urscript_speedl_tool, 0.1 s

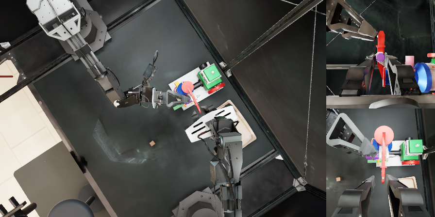R 113 769 19, -15 94 31, 88 -1 47, 19. L 74 788 54, 100 0 3, 0 100 0, 15. Camera 1059, 0 100 4, 100 0 0

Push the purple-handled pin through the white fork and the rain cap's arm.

speedl(in_tool([0.040, -0.141, -0.025, -0.12, 0.38, -1.26]), a=5) # right
rq_move(98) # right
speedl(in_tool([0.000, 0.000, 0.000, 0.00, 0.00, 0.00]), a=5) # left
rq_move(255) # left
